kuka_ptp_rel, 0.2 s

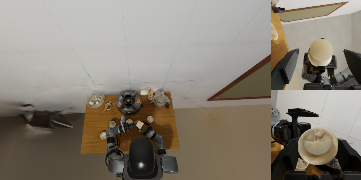R joints -8 1 6 18 -4 -49 45, 243 5 165, 56 79 24, 75 -61 26, 53. L joints -28 19 11 17 -55 77 -60, 251 31 162, 26 -94 21, -20 16 97, 82. Camera 63 34 1166, 42 0 -91, -1 -100 -1

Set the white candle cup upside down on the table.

R: PTP_REL {A1 0.01, A2 0.00, A3 0.00, A4 -0.01, A5 0.01, A6 0.05, A7 0.00}
R: GRIP(26.6)
L: PTP_REL {A1 0.85, A2 -3.96, A3 1.08, A4 -3.07, A5 -0.95, A6 1.03, A7 4.82}
